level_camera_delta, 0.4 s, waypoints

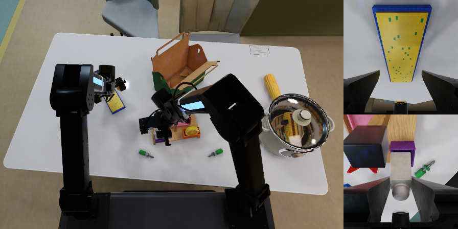R -54 807 279, -35 93 -6, 15 0 -99, 30. L -301 864 498, -26 87 42, -86 0 -52, 80. Camera 912, 0 92 40, 100 0 0

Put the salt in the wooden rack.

R504500495500500499470 L500500500500499500501
